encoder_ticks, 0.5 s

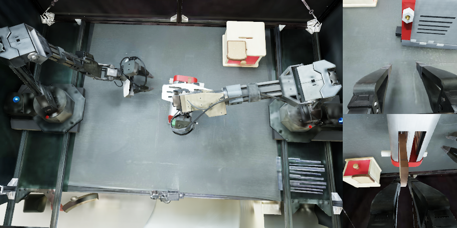R joints 8 18 -13 -28 93 -75, 41 -40 211, 50 -7 -87, 10 99 -2, 10. L joints 31 9 62 35 -45 -12, 114 103 55, 3 -88 -48, -100 -4 1, 41. Camera -277 1 1035, 26 2 -97, 4 -100 -1
2140,2253,1895,1726,3111,1199,10,2396,2148,2749,2449,1542,1906,41

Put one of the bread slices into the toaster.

2140,2256,1922,1727,3084,1221,0,2396,2148,2749,2449,1541,1906,42
